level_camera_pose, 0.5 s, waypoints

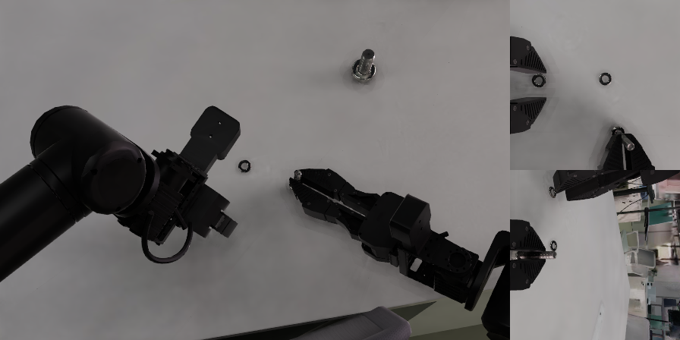R 67 1001 333, -79 29 55, 57 0 82, 9. L -64 998 284, 11 98 16, 82 0 -58, 31. Camera 1033, 0 94 33, 100 0 0
R517750333421529555557500582009 L484749321511598516582500442031

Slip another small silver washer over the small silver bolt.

R517750333422529555557500582000 L482751321511598516582500442032
